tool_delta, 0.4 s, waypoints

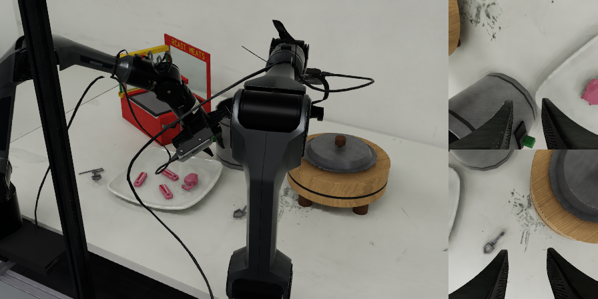R 122 499 936, 5 91 42, 99 0 -14, 34. L -20 596 1052, 43 85 30, -85 49 -20, 25. Camera 711, 0 50 87, 100 0 0

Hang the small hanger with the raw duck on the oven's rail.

R500500500500500500501 L538504504500496542501
